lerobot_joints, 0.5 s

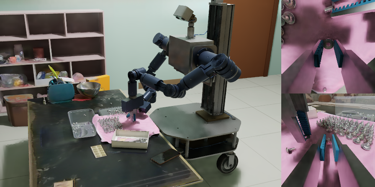R joints 123 -75 -9 87 -50 -49 -79, 410 -38 29, 77 55 -32, 58 -81 -1, 12. L joints -129 -123 149 -52 -21 98 -3, 399 19 28, -2 -2 -100, -89 -45 3, 20. Camera 958 1674 848, -33 -88 -34, -94 35 0
{"right_j1.pos": 123.0, "right_j2.pos": -74.7, "right_j3.pos": -9.3, "right_j4.pos": 87.2, "right_j5.pos": -50.2, "right_j6.pos": -49.1, "right_j7.pos": -78.6, "right_grip.pos": 13, "left_j1.pos": -129.5, "left_j2.pos": -122.6, "left_j3.pos": 149.2, "left_j4.pos": -52.2, "left_j5.pos": -21.5, "left_j6.pos": 97.5, "left_j7.pos": -2.7, "left_grip.pos": 22}

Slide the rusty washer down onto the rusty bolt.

{"right_j1.pos": 124.0, "right_j2.pos": -72.3, "right_j3.pos": -8.7, "right_j4.pos": 89.3, "right_j5.pos": -54.4, "right_j6.pos": -45.5, "right_j7.pos": -75.3, "right_grip.pos": 0, "left_j1.pos": -129.5, "left_j2.pos": -119.5, "left_j3.pos": 144.8, "left_j4.pos": -61.3, "left_j5.pos": -23.9, "left_j6.pos": 102.9, "left_j7.pos": -6.2, "left_grip.pos": 11}
